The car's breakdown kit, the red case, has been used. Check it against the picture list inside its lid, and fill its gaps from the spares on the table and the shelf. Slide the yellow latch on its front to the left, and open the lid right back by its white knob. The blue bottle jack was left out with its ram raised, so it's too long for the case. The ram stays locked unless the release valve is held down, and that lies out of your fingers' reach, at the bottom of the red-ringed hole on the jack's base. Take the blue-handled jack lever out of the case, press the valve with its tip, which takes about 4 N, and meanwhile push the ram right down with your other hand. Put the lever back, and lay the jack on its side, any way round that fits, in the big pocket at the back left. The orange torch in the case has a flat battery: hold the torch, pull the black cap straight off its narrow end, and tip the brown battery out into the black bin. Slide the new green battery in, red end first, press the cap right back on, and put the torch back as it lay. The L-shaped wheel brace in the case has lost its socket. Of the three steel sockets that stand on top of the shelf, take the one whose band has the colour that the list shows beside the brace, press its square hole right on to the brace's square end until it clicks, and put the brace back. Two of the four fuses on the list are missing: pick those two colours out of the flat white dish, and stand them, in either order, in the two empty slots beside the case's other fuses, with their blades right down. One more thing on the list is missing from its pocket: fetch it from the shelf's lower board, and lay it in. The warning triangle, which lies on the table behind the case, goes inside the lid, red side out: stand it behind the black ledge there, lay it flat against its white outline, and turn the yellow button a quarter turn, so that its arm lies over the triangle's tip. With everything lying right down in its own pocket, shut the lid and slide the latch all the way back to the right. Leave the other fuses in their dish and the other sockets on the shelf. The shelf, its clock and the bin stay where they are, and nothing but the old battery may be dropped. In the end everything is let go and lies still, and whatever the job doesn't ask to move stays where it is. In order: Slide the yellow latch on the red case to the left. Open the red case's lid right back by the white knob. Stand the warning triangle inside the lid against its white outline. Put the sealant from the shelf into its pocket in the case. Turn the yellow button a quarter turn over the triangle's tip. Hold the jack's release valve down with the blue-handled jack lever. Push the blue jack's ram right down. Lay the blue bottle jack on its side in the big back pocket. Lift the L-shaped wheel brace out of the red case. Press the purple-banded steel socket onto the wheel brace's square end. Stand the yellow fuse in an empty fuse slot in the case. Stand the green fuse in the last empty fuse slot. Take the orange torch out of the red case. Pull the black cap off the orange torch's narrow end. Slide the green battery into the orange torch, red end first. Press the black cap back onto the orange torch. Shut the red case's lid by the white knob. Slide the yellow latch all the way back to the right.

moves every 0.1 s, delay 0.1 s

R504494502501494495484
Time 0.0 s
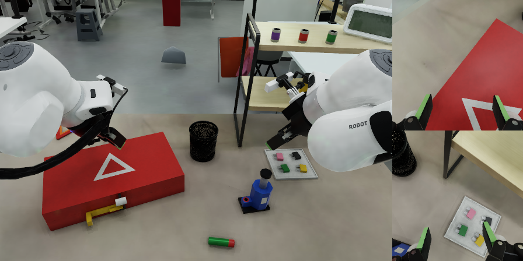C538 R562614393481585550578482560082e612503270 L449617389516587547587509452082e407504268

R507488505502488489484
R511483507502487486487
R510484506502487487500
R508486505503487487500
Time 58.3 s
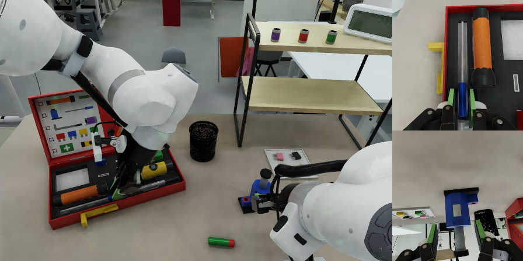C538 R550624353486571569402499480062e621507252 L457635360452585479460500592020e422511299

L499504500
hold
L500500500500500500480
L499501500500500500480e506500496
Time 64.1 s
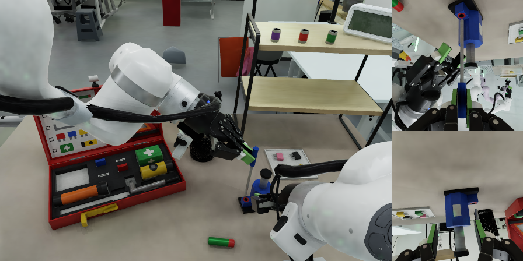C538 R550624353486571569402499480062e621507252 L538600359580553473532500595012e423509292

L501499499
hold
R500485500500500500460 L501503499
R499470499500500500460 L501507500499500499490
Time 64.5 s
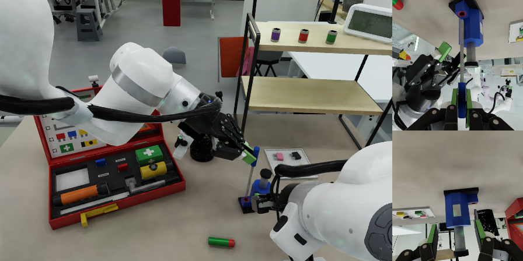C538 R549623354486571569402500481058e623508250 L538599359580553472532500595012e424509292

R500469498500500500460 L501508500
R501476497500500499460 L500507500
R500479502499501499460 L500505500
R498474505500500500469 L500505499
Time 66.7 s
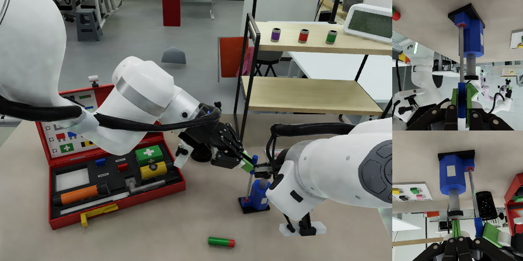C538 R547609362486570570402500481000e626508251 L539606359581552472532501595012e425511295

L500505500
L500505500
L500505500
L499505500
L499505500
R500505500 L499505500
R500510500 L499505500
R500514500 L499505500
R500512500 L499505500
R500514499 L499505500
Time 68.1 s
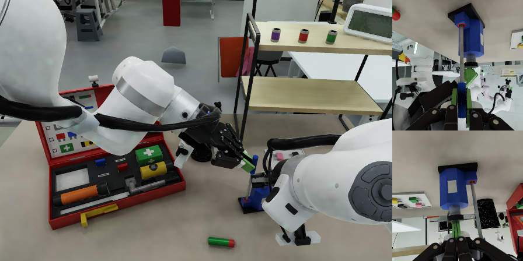C538 R547617362486570570402500481000e620505256 L539606359581552472532501595012e425511295

R500510499 L499505500
R500510499 L499505500
R500510499 L499505500
R500507499 L499505500
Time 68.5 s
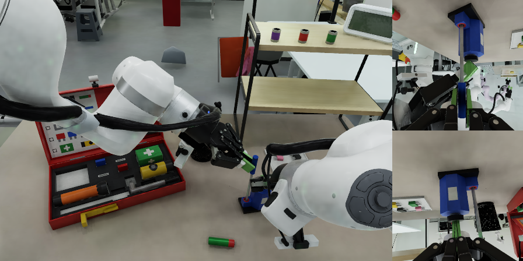C538 R547621362486570570402500481000e618505258 L539606359581552472532501595012e425511295

R500504499 L499505500
R501504499 L499505500
R501504499 L499505500
R501504499 L499505500
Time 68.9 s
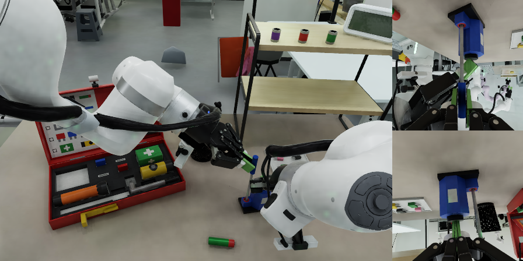C538 R547621363486570570402500481000e618505259 L539606359581552472532501595012e425511295

R501504499 L499505500
R501504499 L499505500
R501504498 L499505500
R501504498 L499505500
R501504498 L499505500
R501504498 L499505500
R501504498 L499505500
R501504498 L499505500
R501504498 L499505500
R501504498 L498490500
R501504498 L496475501
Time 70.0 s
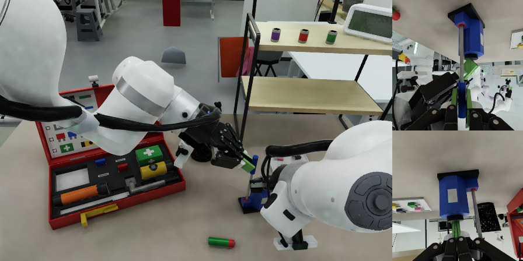C538 R547621363486570570402500481000e618505259 L539605359581552472532501595012e424510294

R501504498 L496474501
R501504498 L488477503
R501504498 L481484506
R501504498 L474480508
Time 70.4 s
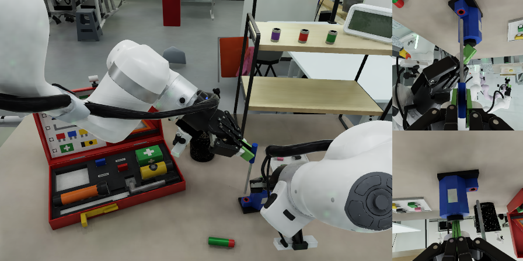C538 R547621363486570570402500481000e618505259 L535596361581552472532501595012e422508291

R501504498 L474480507499501502490
R501504498 L475493508497499508490
R501504498 L475500512496497514490
R501504498 L474504513495497518490
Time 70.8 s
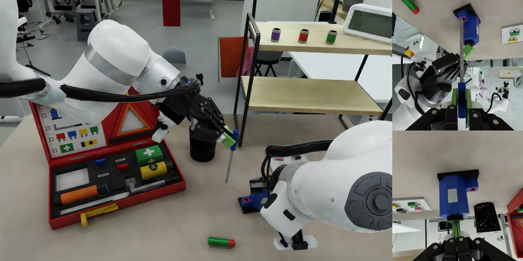C538 R547621363486570570402500481000e618505259 L524592365576559472529507595012e419507288

R501504498 L474505511494497519490
R501504498 L472508510495497519490
R501504498 L472509508496497519490
R501504498 L472510503496497519490
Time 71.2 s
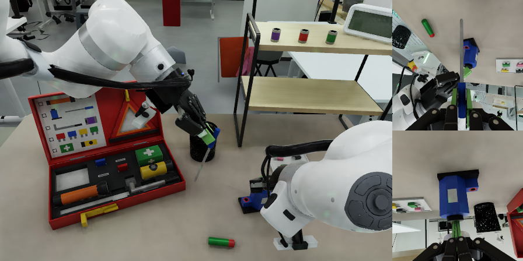C538 R547621363486570570402500481000e618505259 L514595369561573471522520596012e418507288

R501504498 L472511500496497519490
R501500498 L473513498497498519490
R501496498 L474513496498498519490
R501496498499500499540 L474513495499497519490
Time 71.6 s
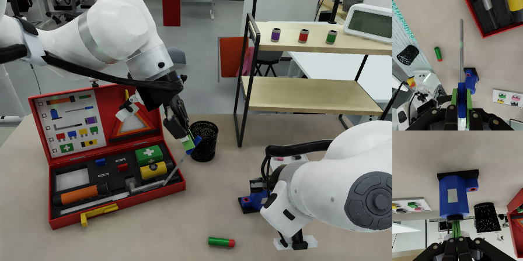C538 R547621363486570570402500481000e618505259 L503601368541585468511530595012e418507289

R501496499500500500540 L474514494499497519490
R501497500500500500540 L474514494500497519490
R500497500500500500540 L474514495501497519490
R501497501500500500540 L474514496502496518490
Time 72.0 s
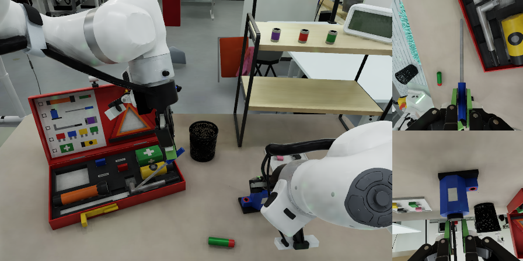C538 R547620362486571569402500481025e619505258 L492607366518593468499533595012e419507289

R501497500500500500533 L474515496502496518490
R501506499500500500524 L474515496503496518490
R501514498500500500516 L474514496504496518490
R500520498500500500507 L474514496505495517490
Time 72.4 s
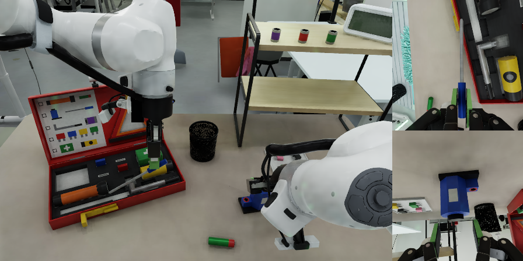C538 R547623361487571569402500481062e618505260 L480614364493596472484527595012e420508289

R499518500 L473514497505495517490
R499517500 L473514497505495517490
R500518499 L474514497505494517490
R499510500 L476513498505494515490
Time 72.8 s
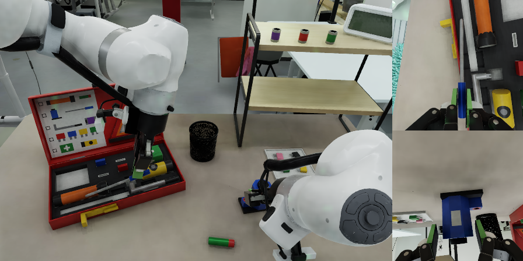C538 R548631360487571569402500481062e614503266 L469621362472593476471516594012e421508290

R498501501 L480510499504496512490
R498496501 L483507500503497509490
R499498500 L490503500502498505490
R500499500501500500460 L492503499502498504490
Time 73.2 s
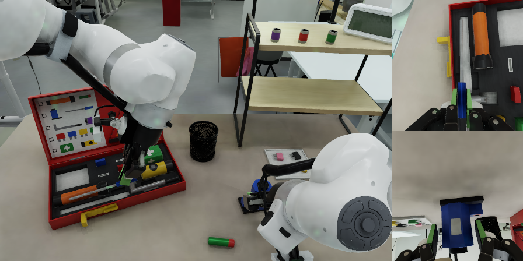C538 R547632361486571569402500481062e612503268 L463625361461589478465508593012e422509292

R500499500501500500460 L492503500502498505490
R500499500501500500460 L491504499502498506490
R500499500500500500460 L493503500502498505490
R500499500500500500460 L493502500502498504490
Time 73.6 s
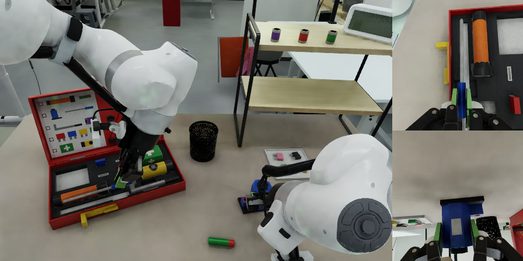C538 R547632361487571569402500481047e612503268 L460626361456587478462504592012e423509292

R500499500500500500460 L492502500501498504490
R500499501500500500460 L492503500501498504490
L495501501501499503490
L498499501
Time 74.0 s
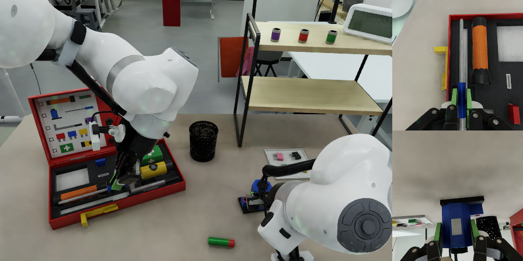C538 R548632361487571569402500481047e612503268 L458628360453585478460501592012e423510293

Re496500497 L499498500
Re496500497 L498498500
L498498500
L499498500
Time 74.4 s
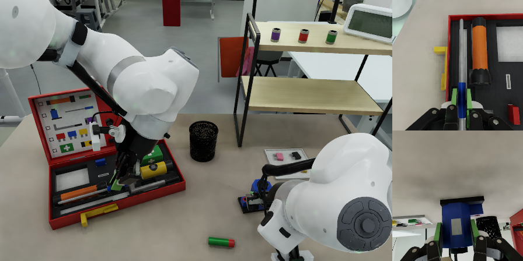C538 R547632361487571569402500481047e612503267 L458628361452585478460501592012e423510294

hold
hold
hold
hold
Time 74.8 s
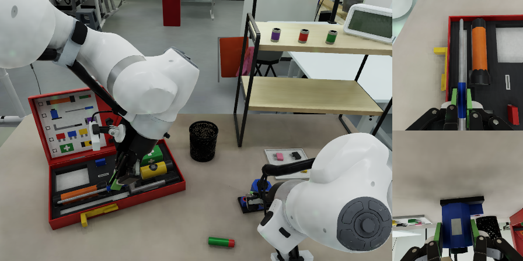C538 R547632361487571569402500481047e612503267 L458627361452585479460500591012e423510293

hold
hold
R499485500
R499470500
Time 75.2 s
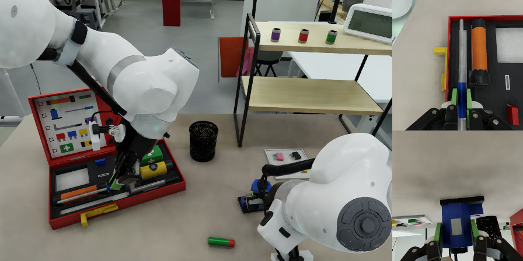C538 R547631361487571569402500481047e613504265 L458627360452585479460500592012e423510293

R499473499
R491487499498502501490 L499508500
R480496501495503502490 L499516500
R472492505495503502490 L499521501501501499490
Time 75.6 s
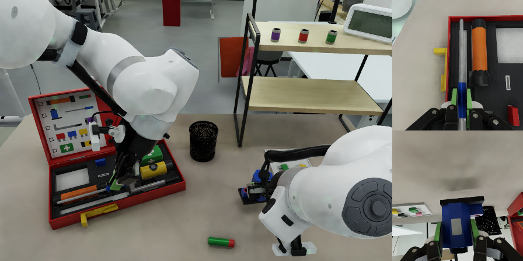C538 R543622361486572568401497483047e615504260 L457630360452585479460500592012e424510294

R478497503495503502490 L500518501
R483502502495503501490 L500512501
R489500502497501501490 L500507501
R491499502498501501490 L501506501
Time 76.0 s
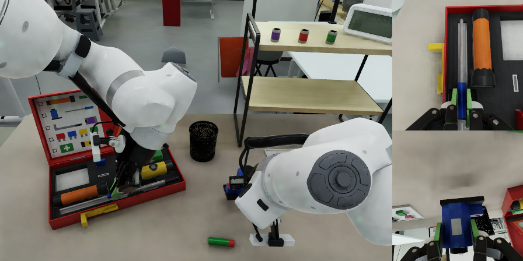C538 R536621362487575564401494487047e613504264 L457635360452585480461500592012e424511296

R492501500497502502490 L500503501
R490501501496502502490 L500503501
R491500502496502501490 L500504501
R493500502497502501490 L501504501
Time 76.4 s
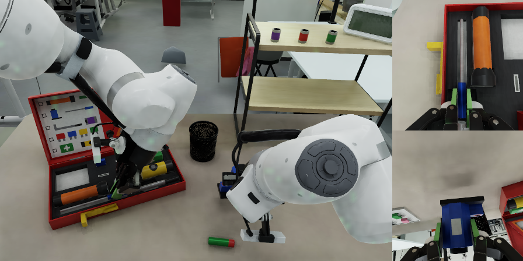C538 R533621362487578562401491490047e612503266 L457636360452585480461500592012e425511296

R492500501497502501490 L501503501
R492500501497502501490 L500503501
R495501501 L500503501
R498500500 L500502500
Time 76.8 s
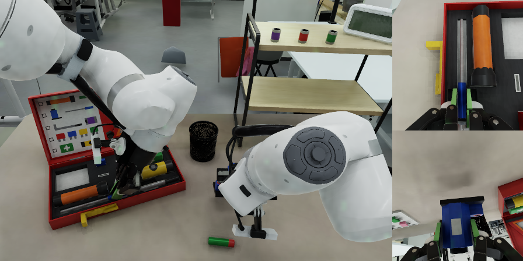C538 R530620362487579559401489493047e611503268 L457636360452585480461500592012e425511296

L501502500
L501502500
L501502500
L501502500
L501502500
L501502500
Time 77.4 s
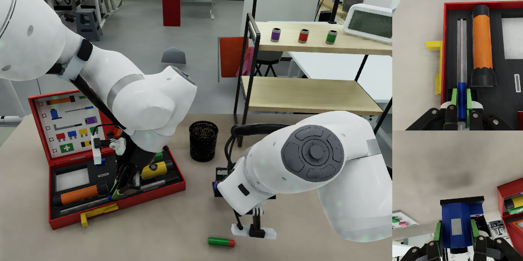C538 R530620362487580559401490493047e611503268 L457636360452585480461500592012e425511297

L501502500
L501502500
L501502500
L501502500
L501502500
L501502500
L501502500500500499514
L501501500500500499508
L501501500500500499508
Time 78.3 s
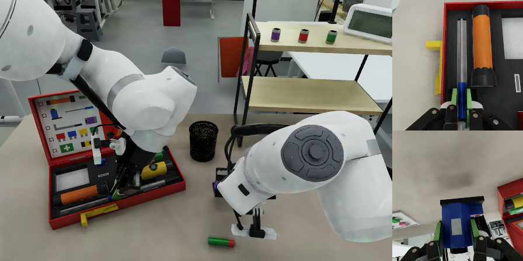C538 R530620362487580559401490493047e611503268 L457637361453586480461500592018e425511296

L499498499
L499483500
L499468500
L500469500
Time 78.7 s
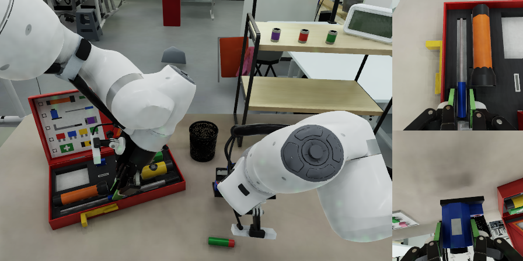C538 R530620362487580559401490493047e611503269 L457632361453586480461500592019e424510294

R488500501495503503490 L498477491498502497500
R476500502491506505490 L495485484496504493500
R468500504489506506490 L491485477497505489500
R471500504489507506490 L490488473498506487500
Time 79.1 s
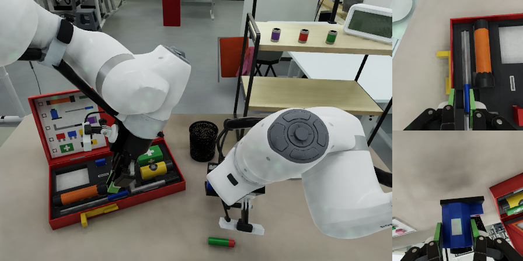C538 R522621363486585552401483501047e608503273 L456624356459589479465506594019e419507285

R474499504489507506490 L492498470499504486500
R472498504489507506490 L494498471501502486500
R471499504489507506490 L496495471504500486500
R472499505489507506490 L498495470506498486500
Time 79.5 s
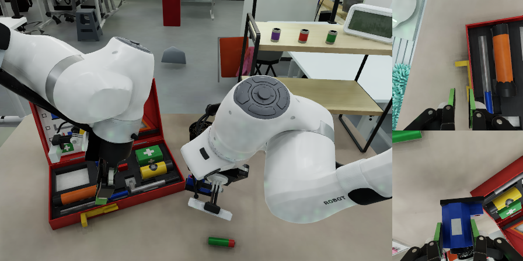C538 R512620364484590541404477513047e603504280 L454623346474595481470511595019e411504268

R472498505489507505490 L503497471508495486500
R471498505489507506490 L507498472510493486500e464511449
R471498505488507506490 L512505476511493488500e469512459
R473498506488507506490 L514511479510494490500
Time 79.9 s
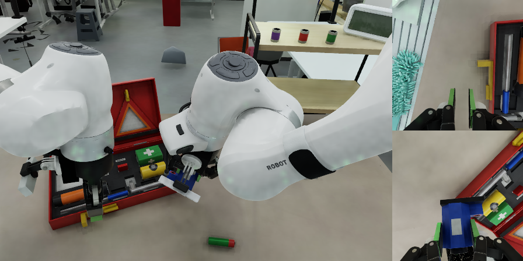C538 R499620366479594526409472529047e596506287 L456622333495600495463503593019e400507247

R472498506489507506490 L509510490506497495500
R471498505489507506490 L504502497
R471499505489507506490 L501496501
R471498506488508506490 L500497501
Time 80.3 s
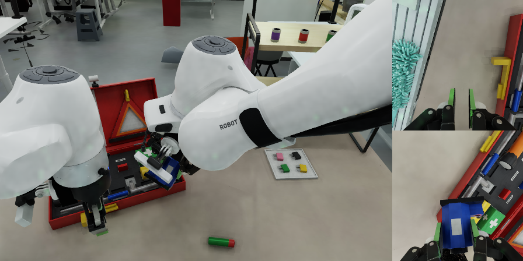C538 R488620367474596513415471544047e589509293 L459625331500600500461499592019e395509241

R471497506488508507490
R472499506488508506490
R472498506489508506490
R471499506489508506490
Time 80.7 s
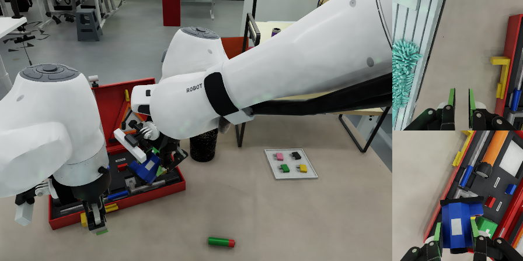C538 R476619369467594500424473559047e583514300 L459625331500600500461500592019e395509241

R470499505488508507490
R471499506488508507490
R471499506488508507490 Le505500497
R471499505488508506490 Le505500496
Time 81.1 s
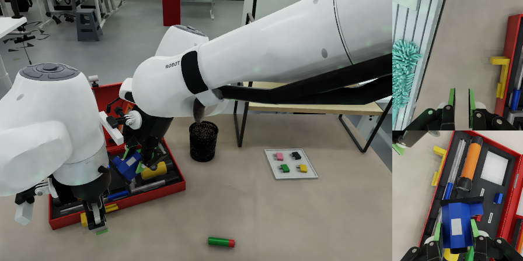C538 R464619371457590489434477571047e577520307 L459625331500600500461500592019e396509241

R471500504488508506490
R471500505489509506490
R471500505489509507490
R471501504488509507490
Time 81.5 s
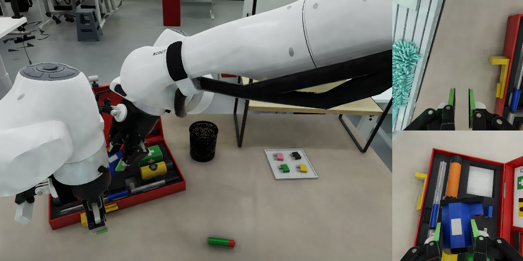C538 R452620372448583481445485582047e572527314 L459625331500600500461500592019e397509240

R471501504488508507490
R472501504489508506490
R471502503490507505490
R471503503491507505490
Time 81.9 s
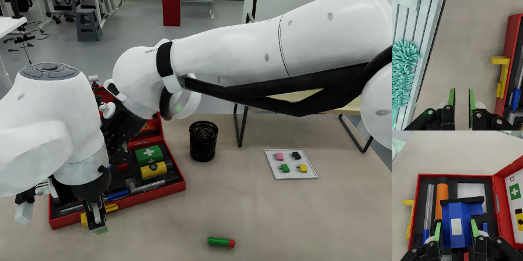C538 R441622372440575474455495589047e568534319 L459624331500600500461500592019e397509240

R483501503494504503490
R485500502497503502490
R485499501498502502490
R481502501498502502490
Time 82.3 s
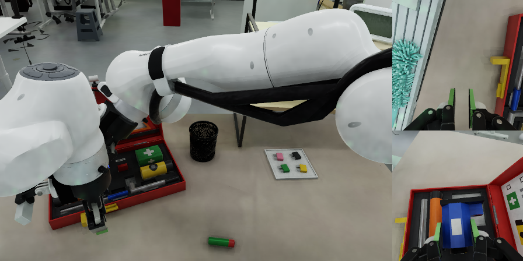C538 R433623372436572472459499591047e565540322 L459625331500600500461500592019e397509240

R489504503
R493500503
R493498501
R491501500
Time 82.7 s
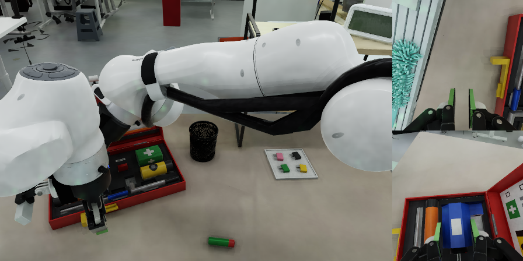C538 R430624373435571472460499592047e562543323 L459625331500600500461500592019e397509240

R491502501
R493500503
R493499503
R493500502
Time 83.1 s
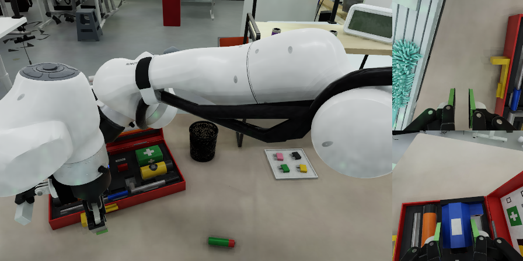C538 R426625372435571472460499592047e560547323 L459625331500600500461500592019e397509240

R496500502
R499499502
R501498502 Le504500497
R501498502 Le504500497
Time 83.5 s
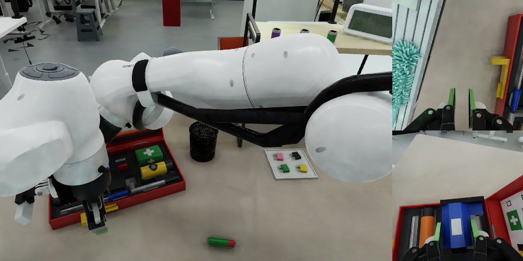C538 R425626372435571472460499592047e559548323 L459625331500600500461500592019e397509240

R501498502
R501499501
hold
hold
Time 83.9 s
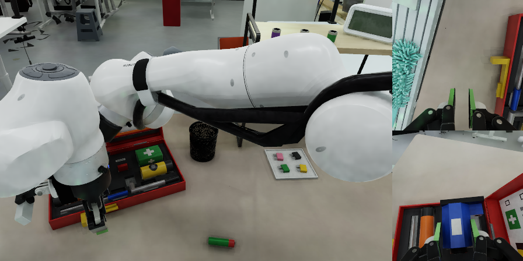C538 R425625373435571472460500592047e559548324 L459625331500600500461500592019e398509239

hold
R499508500
R498515499
R497516500
R498512501
